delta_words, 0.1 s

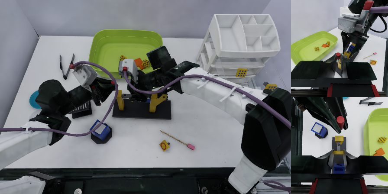R -39 567 329, -81 58 3, 4 0 100, 34. L -100 508 334, 79 2 61, 61 0 -79, 13. Camera 704, 2 87 49, 100 -3 0

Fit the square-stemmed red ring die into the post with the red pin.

R left 4 away 2 tipaway 0 close 34 L close 13
